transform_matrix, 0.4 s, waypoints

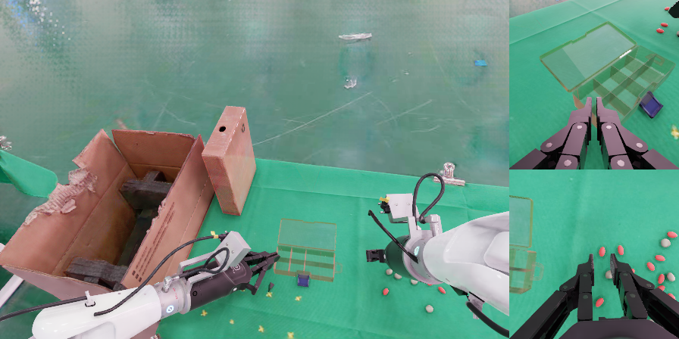R 574 -101 55, 45 8 -89, 18 -98 0, 21. L 532 140 40, 64 -57 -52, -67 -74 0, 4. Camera 227 28 725, 62 24 -75, 22 -97 -12
right matrix: 0.877 0.181 0.445 0.574 0.161 -0.983 0.085 -0.101 0.453 -0.003 -0.891 0.055; gripper: 0.021
left matrix: 0.384 -0.667 0.638 0.532 -0.344 -0.745 -0.572 0.140 0.857 0.000 -0.516 0.040; gripper: 0.004

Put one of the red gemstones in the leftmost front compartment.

right matrix: 0.869 0.171 0.464 0.592 0.152 -0.985 0.079 -0.103 0.470 0.002 -0.882 0.014; gripper: 0.020
left matrix: 0.393 -0.668 0.632 0.529 -0.353 -0.744 -0.567 0.141 0.849 -0.001 -0.528 0.035; gripper: 0.003
